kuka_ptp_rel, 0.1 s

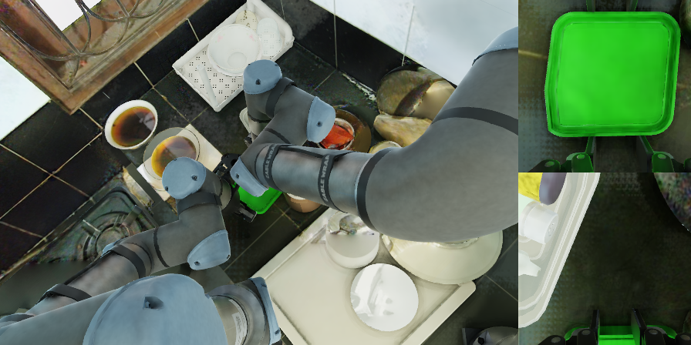R joints -35 -124 -96 -50 102 87, 425 175 13, -17 11 -98, -52 -85 0, 32. L joints -70 -81 -157 -27 82 50, 309 239 13, 14 -9 -99, -51 -86 1, 40. Camera 11 -17 887, 41 22 -89, 8 -97 -21

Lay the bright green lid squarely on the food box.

R: PTP_REL {A1 0.00, A2 0.14, A3 0.04, A4 -0.20, A5 0.00, A6 0.00}
R: GRIP(31.6)
L: PTP_REL {A1 0.02, A2 0.49, A3 0.13, A4 -0.62, A5 0.00, A6 0.02}
L: GRIP(39.6)
